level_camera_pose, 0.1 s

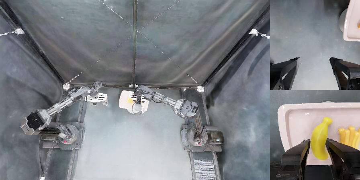R 48 1118 461, 0 100 0, -99 0 15, 27. L -218 1050 406, 22 98 -3, 97 -22 -6, 62. Camera 1250, 1 89 45, 100 -2 0
R512779365500600500401500515027 L445763352522598497597478494062

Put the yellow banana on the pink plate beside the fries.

R512779366500600500401500516012
